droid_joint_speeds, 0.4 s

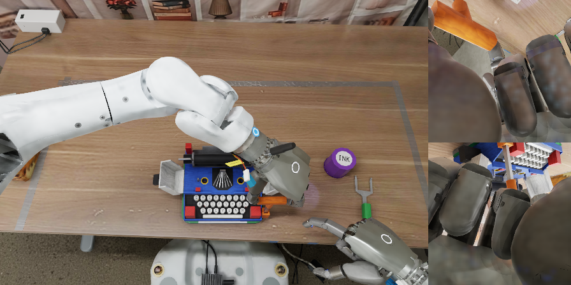R joints -111 -42 24 -111 -27 50 4, 264 -191 119, 8 61 -79, -96 -17 -23, 78, tips -75 -120 231, -71 -213 232, -30 -138 134, -6 -138 134, 8 -149 123. L joints -23 28 96 -92 31 -46 -16, 363 -100 147, 11 9 -99, 2 -100 -9, 57, tips -72 133 223, -73 204 224, -35 150 122, -17 156 123, 5 158 114. Camera 182 13 778, 44 1 -90, 1 -100 -1

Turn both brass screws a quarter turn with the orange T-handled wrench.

[0.00, 0.00, 0.00, 0.00, 0.00, 0.00, 0.00, 0.16, 0.000, 0.000, 0.000, 0.000, 0.000, 0.000, 0.000, 0.000, 0.000, 0.000, 0.000, 0.000, 0.000, 0.000, 0.000, 0.00, 0.00, 0.00, 0.00, 0.00, 0.00, 0.00, 0.54, 0.000, 0.000, 0.000, 0.000, 0.000, 0.000, 0.000, 0.000, 0.000, 0.000, 0.000, 0.000, 0.000, 0.000, 0.000]
